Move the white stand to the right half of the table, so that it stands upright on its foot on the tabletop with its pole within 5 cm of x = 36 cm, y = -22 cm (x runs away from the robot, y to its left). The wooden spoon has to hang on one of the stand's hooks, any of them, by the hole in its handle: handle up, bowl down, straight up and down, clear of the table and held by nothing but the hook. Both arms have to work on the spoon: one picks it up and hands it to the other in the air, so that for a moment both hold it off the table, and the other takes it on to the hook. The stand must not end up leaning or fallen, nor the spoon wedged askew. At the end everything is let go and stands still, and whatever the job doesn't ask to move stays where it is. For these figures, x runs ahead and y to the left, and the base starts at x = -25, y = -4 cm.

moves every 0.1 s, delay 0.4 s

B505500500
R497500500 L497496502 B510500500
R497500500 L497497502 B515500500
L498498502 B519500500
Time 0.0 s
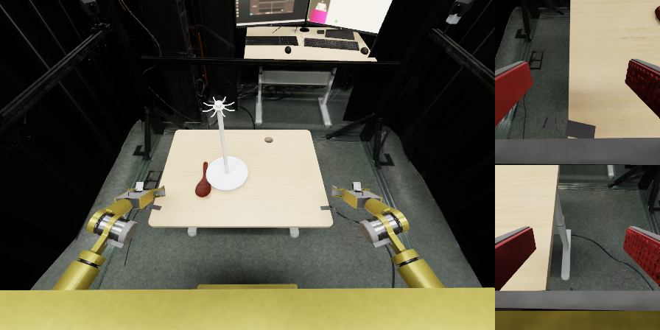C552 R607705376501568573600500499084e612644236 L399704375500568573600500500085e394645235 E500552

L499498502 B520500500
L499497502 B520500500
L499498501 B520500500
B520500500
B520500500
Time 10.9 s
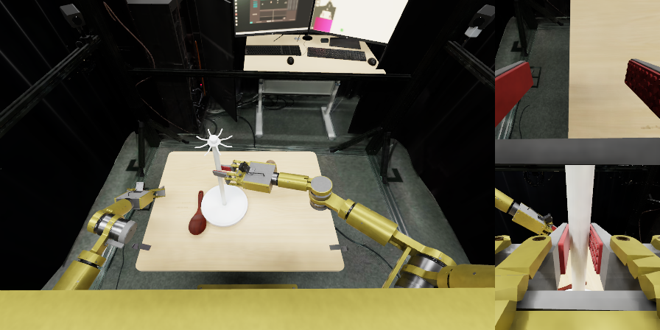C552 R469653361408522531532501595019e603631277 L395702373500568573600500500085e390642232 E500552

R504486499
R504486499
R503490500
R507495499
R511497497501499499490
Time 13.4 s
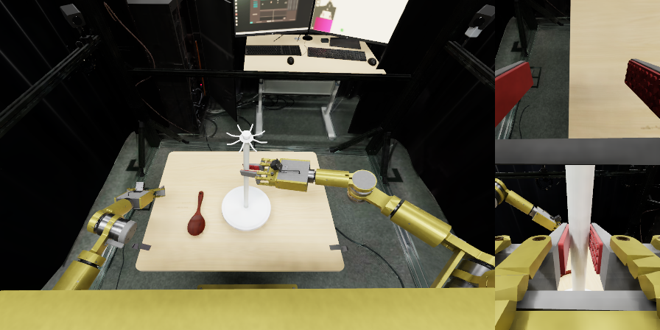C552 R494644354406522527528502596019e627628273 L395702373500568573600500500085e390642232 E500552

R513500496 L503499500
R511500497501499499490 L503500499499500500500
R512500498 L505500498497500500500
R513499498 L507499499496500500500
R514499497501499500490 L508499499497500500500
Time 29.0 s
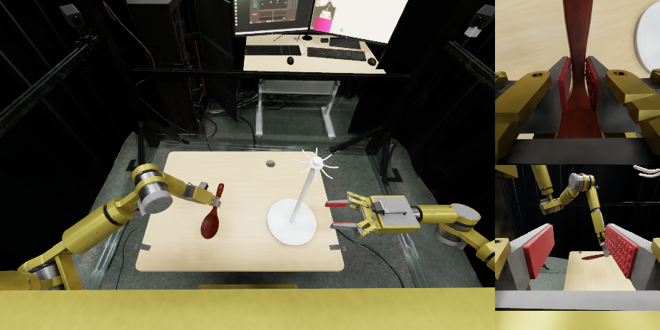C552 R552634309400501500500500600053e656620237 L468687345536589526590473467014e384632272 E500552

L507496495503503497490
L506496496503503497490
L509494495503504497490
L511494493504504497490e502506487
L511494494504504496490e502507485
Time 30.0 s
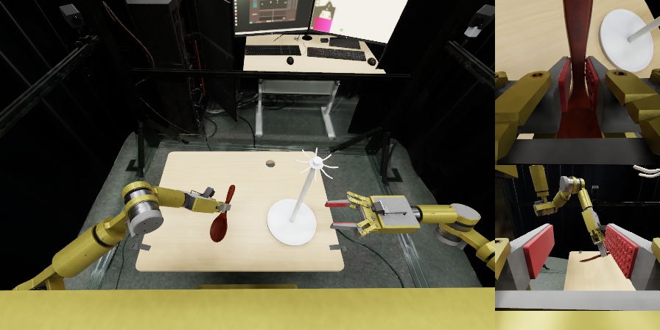C552 R552634309400501500500500600053e656620237 L480680339552579532580468449014e382637261 E500552

L511494494504504496490e500504488
L511494492504504496490
L507496496502502497490
L507497496502503497490
L509494495504504497490
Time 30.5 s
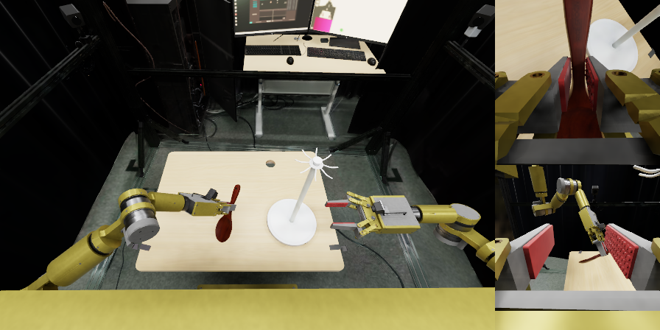C552 R552634309400501500500500600053e656620237 L484677337558574534575467443014e380638258 E500552

L510494493504504497490
L511493493504504496490
L510494494504504496490
L506497496502503497490
L507497495502503497490e502502492
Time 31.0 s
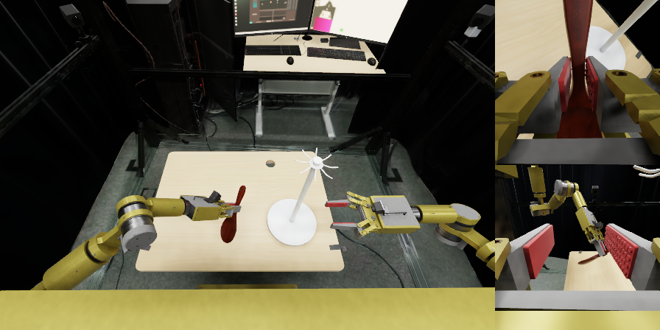C552 R552634309400501500500500600053e656620237 L489674334565568535569466437014e379639254 E500552

L509494495504504497490e502503491
L511494494504504496490
L511493494504504496490
L511494493504504496490
L506497496502502497490
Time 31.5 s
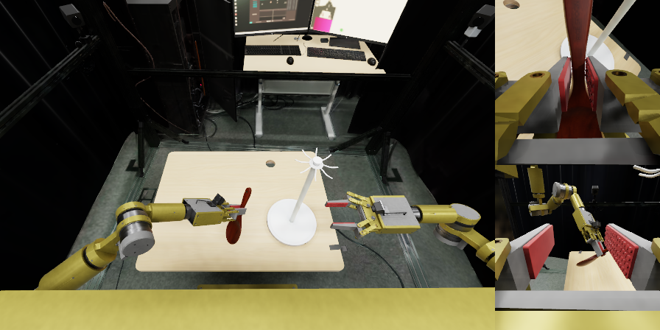C552 R552634309400501500500500600053e656620237 L494671331572561534561467429014e378639251 E500552

L506497496502502498490
L510494495504504497490
L511494493504505496490
L510494493504504496490
L510494494504504496490e500501496
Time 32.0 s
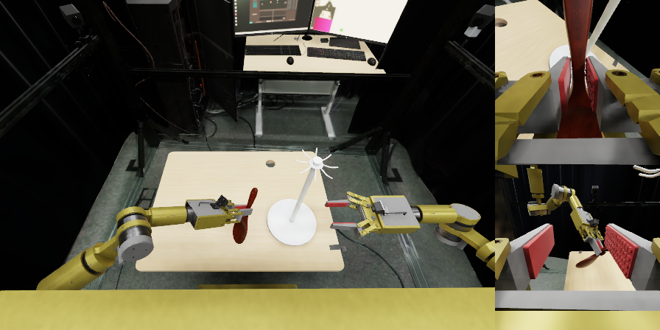C552 R552634309400501500500500600053e656620237 L499667329578554533556467424014e377639249 E500552

L507496496502502498490
L507496496502502497490
L510494494504504496490
L510495494504504497490
L510494494504504496490
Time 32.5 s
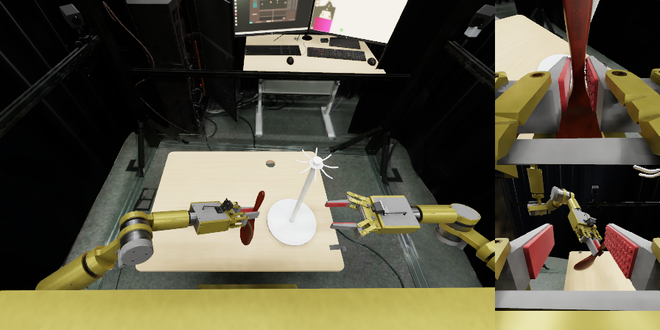C552 R552634309400501500500500600053e656620237 L505665325583546530547470417014e375639249 E500552

L510493494504504496490
L506497496503503498490
L507496496503503498490
L509495495503504497490e503501500
L511494494504504496490e504501500
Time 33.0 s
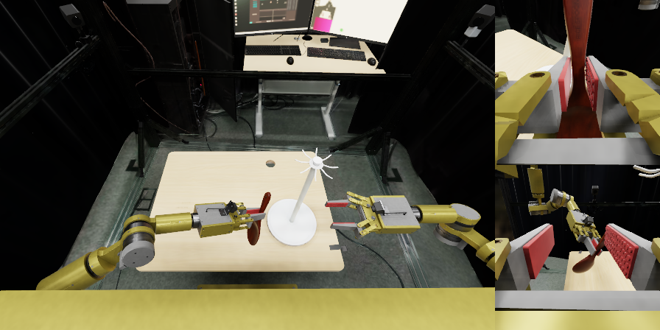C552 R552634309400501500500500600053e656620237 L510661323588538528540472413014e374639249 E500552

L511492495504503495490
L510493494504504496490
L506497497502503498490
L507496496503503498490e504501501
L510494495504504496490e505501501
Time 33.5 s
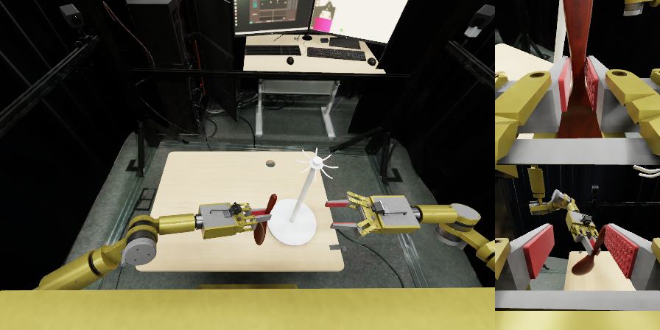C552 R552634309400501500500500600053e656620237 L515658320592530524532476408014e374638251 E500552

L511492495503504495490
L510494494504504496490
L511493494504504496490
L507497496502503498490e509504496
L506496496503503498490e513507491
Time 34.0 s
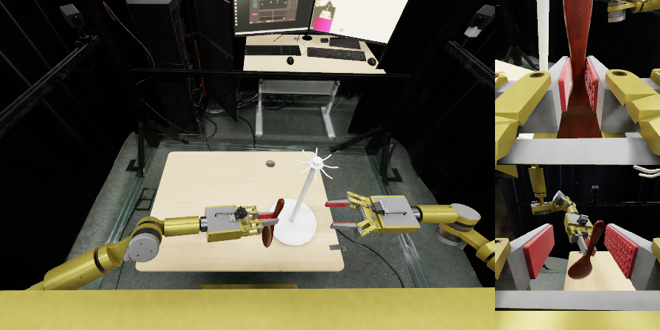C552 R552634309400501500500500600053e656620237 L520655317596522519523481405014e374637255 E500552

L510492496503503496490
L510494495503503496490
L509494496503503496490e513505496
L508495496503503497490e516507491
L508494497502503497490
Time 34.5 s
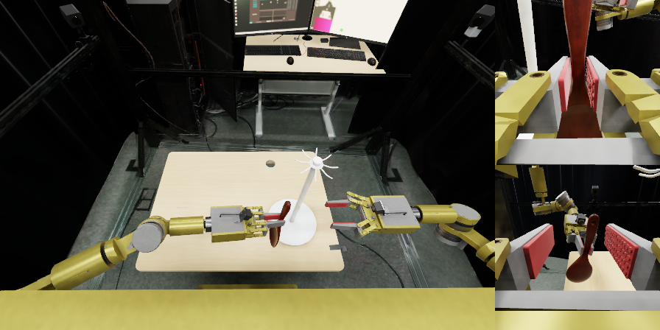C552 R552634309400501500500500600053e656620237 L524652314598516514516486402015e376637257 E500552

L505496498
L505496498501501498490
L506497497503502498490e512504494
L505497498502502498490e512504494
L505496498501501498490
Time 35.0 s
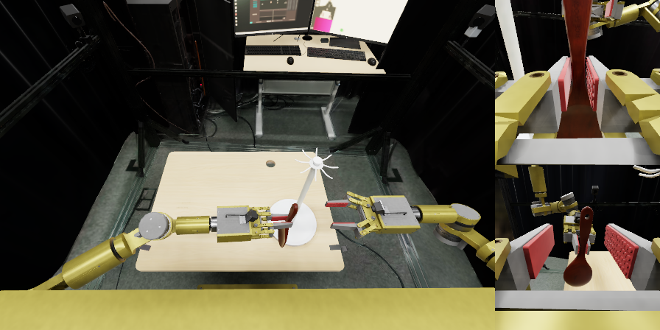C552 R552634309400501500500500600053e656620237 L529649311599509508509490401015e382638257 E500552

L505497498501502498490
L504497498502502498490
L503497499
L503498498501501499490
L503498498
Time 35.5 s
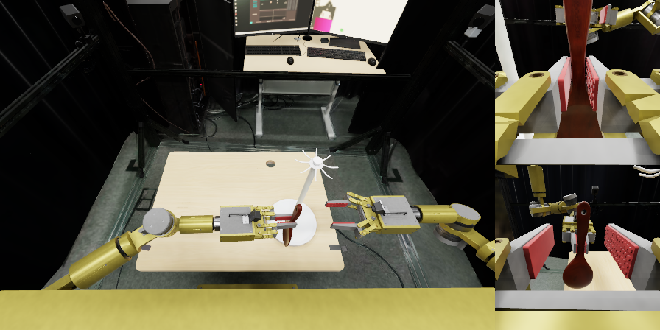C552 R552634309400501500500500600053e656620237 L531647310600506506506494400015e386639256 E500552

L503498499501501499490
L503498499
L502498500
L502499499501501499490
L502499499
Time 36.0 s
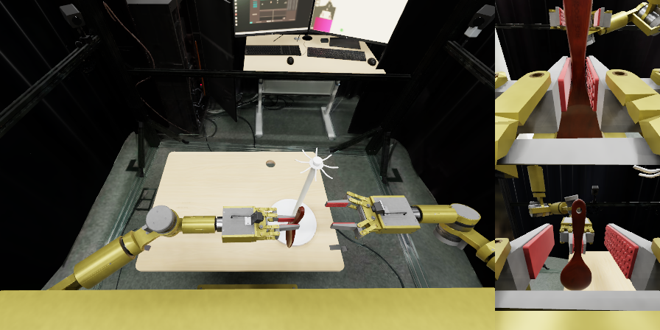C552 R552634309400501500500500600053e656620237 L533647309600503503504497400015e388640256 E500552

L502498500
L502498499501501499490
L502499499
L502499500
L501499499501501499490
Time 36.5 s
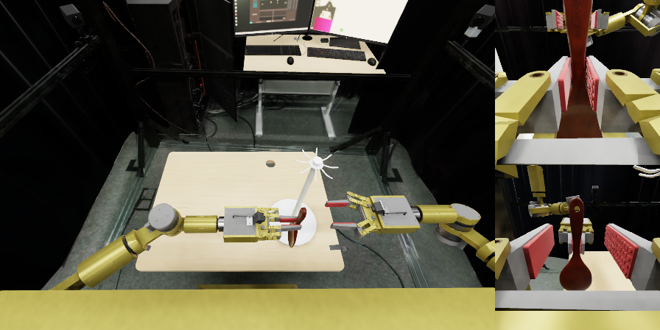C552 R552634309400501500500500600053e656620237 L534646308600502502502498400015e390640256 E500552

L502499499
L502499500
L501498499
hold
hold
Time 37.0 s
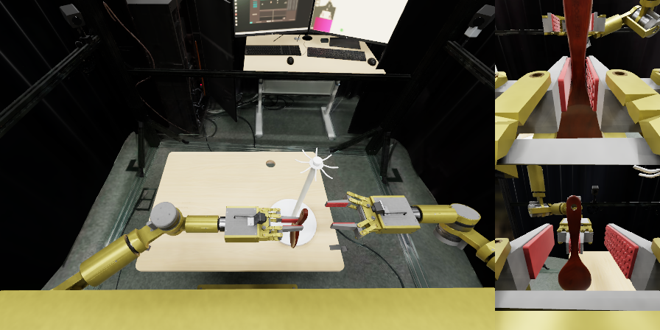C552 R552634309400501500500500600053e656620237 L535645308600500500500500400015e391640256 E500552

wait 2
R494500500
R489500499
R487499499500500501496
R487499499
R487499499
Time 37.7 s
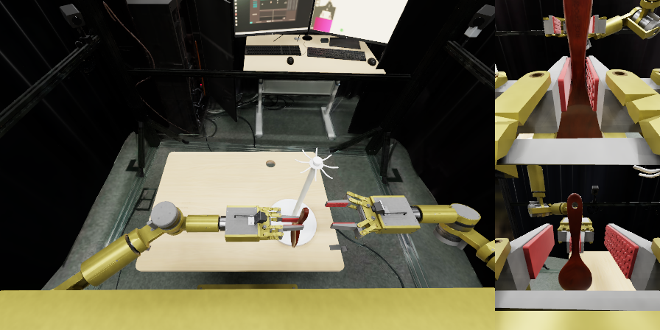C552 R551634309400501500500500600053e655620237 L535645308600500501501499400015e391640256 E500552

R488499499
R489499499
R493499499
R494499499500500500494
R493500499499500500494
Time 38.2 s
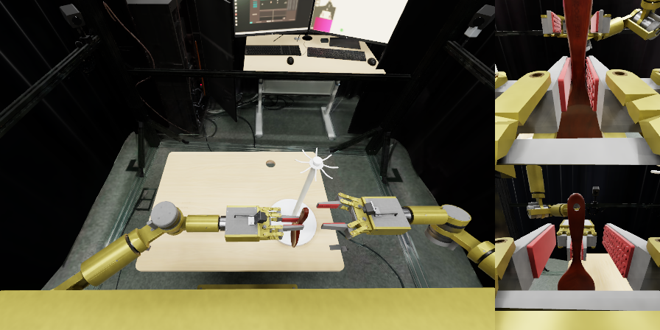C552 R544633308400500499499500600050e653622237 L535645308600500501501499400015e391640256 E500552

R492499499500500500495
R493499499
R494499499
R494500500
R494500500
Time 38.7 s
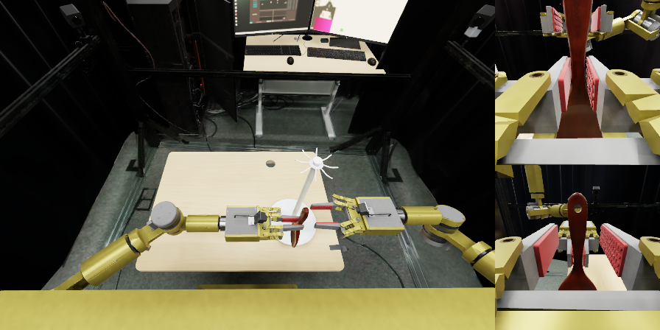C552 R541633308400500500500500600044e652623237 L535645308600500501501499400015e391640256 E500552

R495499499
R496499499
R497500500
R497500500
R497500500
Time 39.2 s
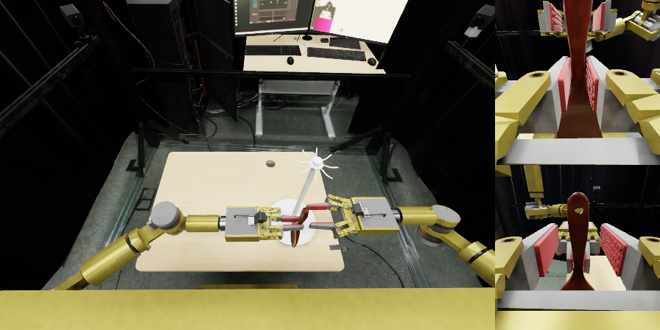C552 R537633308400500500500500600044e651624237 L535645308600500501501499400015e391640256 E500552

R497500500
R497499500
R497500499
R498500500
R498500500
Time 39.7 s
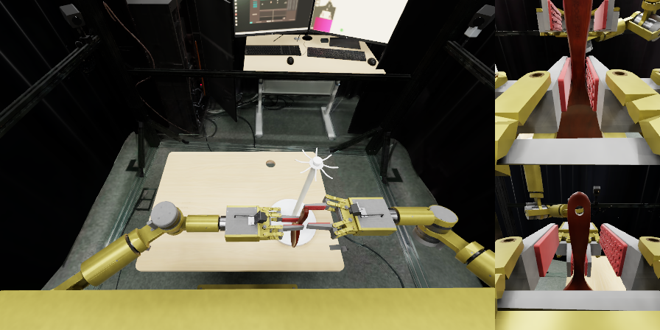C552 R536633308400500500500500600044e650625237 L535645308600500501501499400015e391640256 E500552

R497500500
R497499499
R498499499
R498500500
R497500500
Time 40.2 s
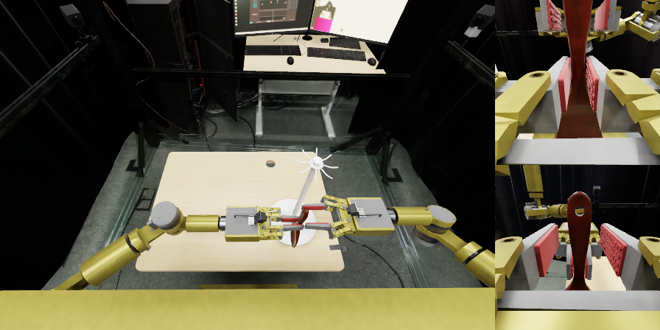C552 R535633308400500500500500600044e650625237 L535645308600500501501499400015e391640256 E500552

R498499500
R499500500499500500460
R499500500499500500460
R500500500500500500467
R500500500500500500478
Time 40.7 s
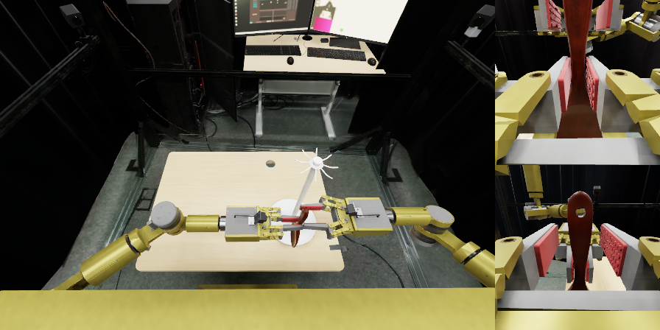C552 R534633307400500500500500600044e649625237 L535645308600500501501499400015e391640256 E500552

R500500500500500500478
R500500500500500500478
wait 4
L500501500500500500531
L500501500500500500531
L500500500500500500528
L501500500500500500510
hold
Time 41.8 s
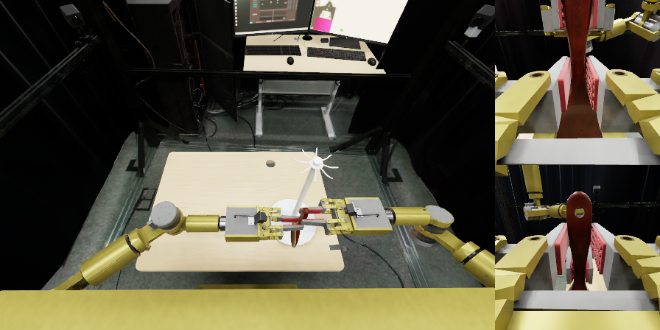C552 R533633308400500500500500600022e649626238 L535645308600500501501499400016e391640256 E500552

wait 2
L494500500
L488500500
L490500499
R502500500 L490502500
R504499501 L488503500
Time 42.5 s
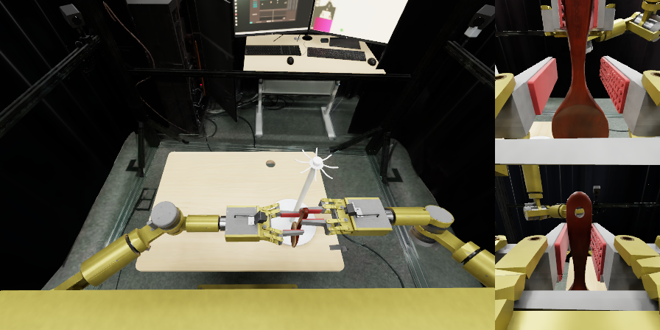C552 R533633308400500500500500600022e649625238 L535645308600500500500500400044e390640256 E500552

R504499501 L486504501
R504500501 L486504501
R505500501 L486504500
R505499502500501500490 L486504500
R503500501 L491502500
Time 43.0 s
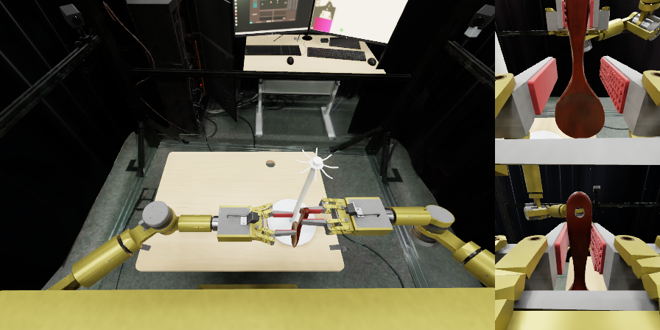C552 R534633308400501500500500600022e650625238 L529645308600500500500500400044e386640255 E500552

R506499501 L493505500
R510498503500501500490 L491508500
R512498504500502500490 L489510501
R512499503 L489510501e501502493
R512499503500502500490 L489510500e501502493
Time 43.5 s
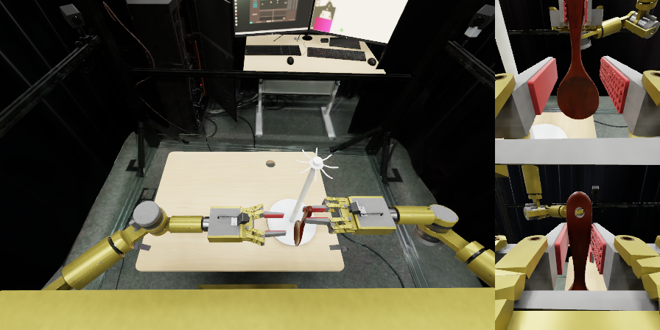C552 R537632309400501500500500600022e651624237 L523647308600500500500500400044e383640252 E500552

R512498503 L489509500
R510499502 L491508500
R511499504500502500490 L492508501
R512498506 L492509500
R512497506500502499490 L492509500
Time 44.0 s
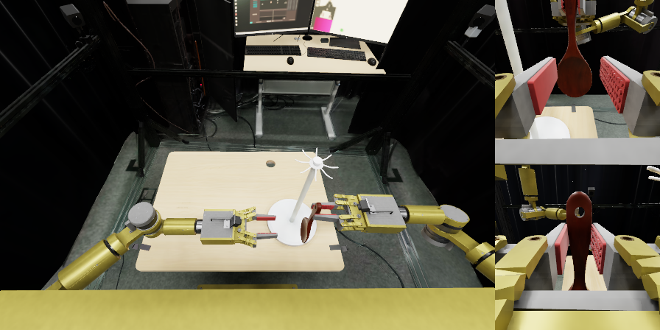C552 R542631310400500503503500600022e653623235 L518651308600500500500500400044e382640250 E500552

R513497507 L492509500
R513498506500502500490 L491509500
R512498507 L491509501
R512497506500502500490 L492509501
R509498505 L494506500
